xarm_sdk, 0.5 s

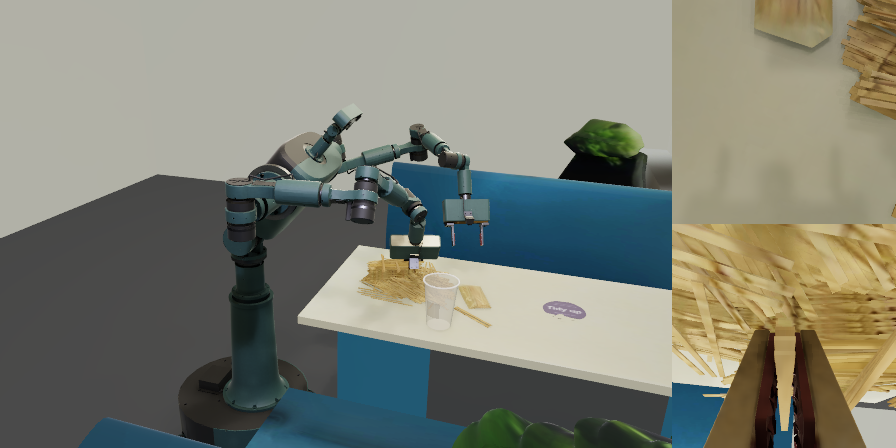R 613 58 76, -14 55 -82, -96 -26 -1, 4. L 772 196 124, 17 -46 -87, -94 -34 0, 86. Base. Camera 929 -1700 865, -29 89 -34, 95 31 0
right.set_servo_cartesian([612.7, 57.6, 75.9, -179.5, 34.5, -74.4])
right.set_gripper_position(42)
left.set_servo_cartesian([772.3, 196.2, 124.4, 179.8, -29.5, -70.0])
left.set_gripper_position(850)
base.move(0.0, 0.0, 0.0)

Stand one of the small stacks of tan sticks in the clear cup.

right.set_servo_cartesian([652.6, -6.3, 176.6, -177.0, 10.0, -68.4])
right.set_gripper_position(0)
left.set_servo_cartesian([772.2, 196.2, 124.2, 179.7, -29.5, -69.9])
left.set_gripper_position(848)
